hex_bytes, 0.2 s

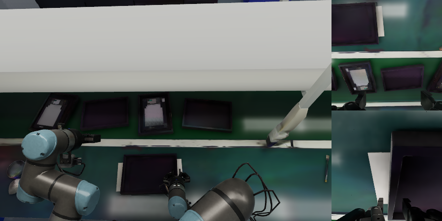R -2 1178 354, -1 71 71, -100 0 -1, 35. L -355 783 380, 1 87 49, -100 -1 3, 88. Camera 1223, -4 84 53, 100 5 0

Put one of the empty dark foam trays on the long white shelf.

8018027F68008008009C6800800800800800800000
